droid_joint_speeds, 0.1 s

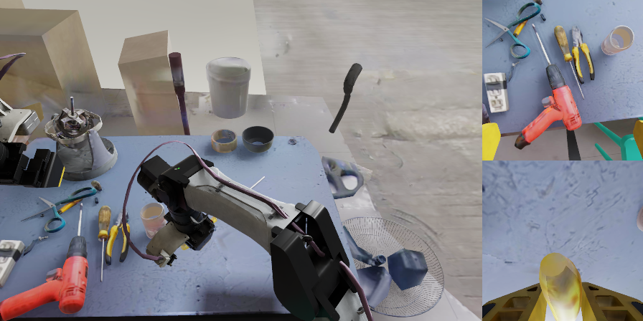R joints 54 142 134 -71 12 -92, 341 92 87, 28 4 -96, 55 81 19, 23. L joints 13 77 97 -83 7 11, 275 351 308, 45 -2 -89, 0 -100 2, 94. Camera -118 -51 709, 76 6 -65, 8 -100 0

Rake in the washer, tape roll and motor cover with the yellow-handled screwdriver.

[-0.17, -0.11, 0.08, 0.21, -0.25, 0.31, 1.00, 0.00, 0.00, 0.00, 0.00, 0.00, 0.00, 0.00]
